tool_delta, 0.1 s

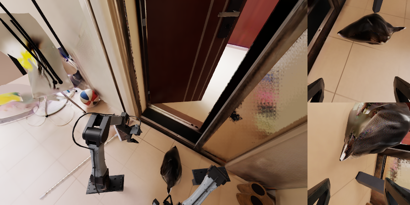R 90 1114 -3, 31 54 78, 20 -84 50, 68. L -126 878 375, 70 69 -18, -24 -1 -97, 85. Camera 1242, -1 78 63, 100 1 0

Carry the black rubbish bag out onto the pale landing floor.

R502496512499502498501 L500500500500500500501
